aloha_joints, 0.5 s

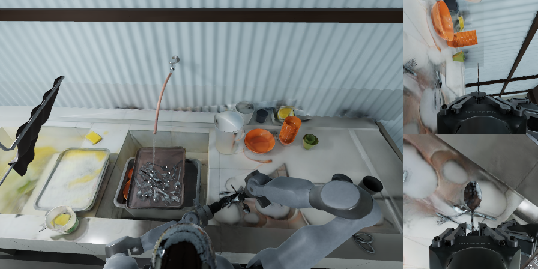R joints -101 -50 44 122 -51 30 -10, 406 -239 201, 22 14 -97, -49 87 1, 23. L joints 44 -65 37 -97 -114 -5 4, 433 -225 195, 50 -86 -1, -12 -8 99, 2. Camera -76 -44 1296, 65 1 -76, -1 -100 -2
[0.771, -1.127, 0.645, -1.698, -1.989, -0.086, 0.075, 0.01, -1.768, -0.878, 0.768, 2.125, -0.895, 0.519, -0.171, 0.22]

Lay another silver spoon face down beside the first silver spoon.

[0.664, -1.092, 0.774, -1.708, -1.539, -0.199, 0.000, 0.00, -1.623, -0.921, 0.700, 2.151, -0.879, 0.555, -0.084, 0.28]
